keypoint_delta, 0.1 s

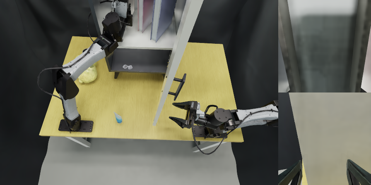R 163 705 247, -96 0 29, 29 0 96, 66. L -59 536 727, 21 -12 97, 98 2 -21, 31. Camera 997, 1 90 43, 100 -1 0

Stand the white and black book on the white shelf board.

R500500500499500496501500504 L499503497467495507528497494
